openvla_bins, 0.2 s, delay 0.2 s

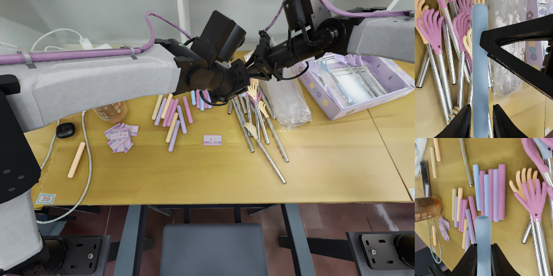R 105 -187 534, -70 12 70, 70 32 64, 11. L 91 -133 509, 57 -4 82, 77 -31 -56, 18. Camera 530, 1 -45 -89

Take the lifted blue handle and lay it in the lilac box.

128 128 128 128 128 127 0 128 128 128 128 127 128 114
